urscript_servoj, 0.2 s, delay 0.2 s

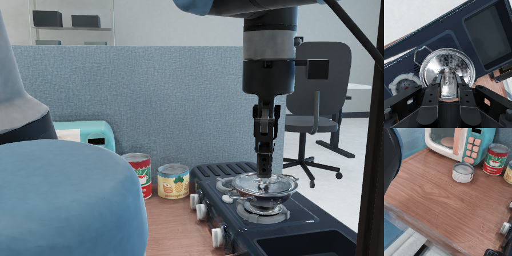R joints -242 -101 132 -121 -90 53, 283 -255 126, -1 0 -100, -91 42 1, 20. Camera -211 -50 287, 96 -18 -20, -18 -98 0
servoj([-4.2311, -1.7572, 2.2953, -2.1074, -1.5733, 0.9165])
rq_move(196)

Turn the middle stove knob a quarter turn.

servoj([-3.9829, -1.7632, 2.3128, -2.2082, -1.6626, 0.9289])
rq_move(254)
